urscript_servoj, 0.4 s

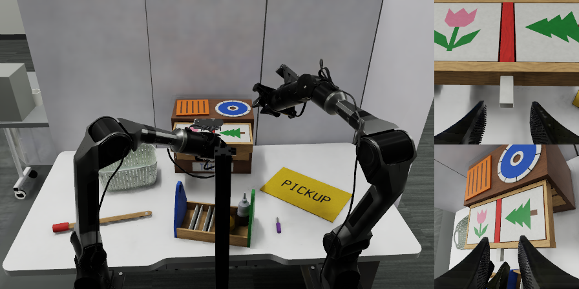R joints 21 75 -72 18 39 26, 352 -134 356, 68 46 -57, 1 -78 -63, 26. L joints -63 100 -70 63 50 -92, 332 8 211, 78 -5 -62, -6 -100 0, 40. Camera -657 28 870, 84 -3 -54, -4 -100 0
servoj([0.3582, 1.3155, -1.2523, 0.3090, 0.6763, 0.4551]) # right
rq_move(189) # right
servoj([-1.0928, 1.7514, -1.2198, 1.0954, 0.8700, -1.5971]) # left
rq_move(153) # left

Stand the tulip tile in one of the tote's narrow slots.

rq_move(192) # right
servoj([-1.1198, 1.7246, -1.2176, 1.0580, 0.9057, -1.5711]) # left
rq_move(152) # left
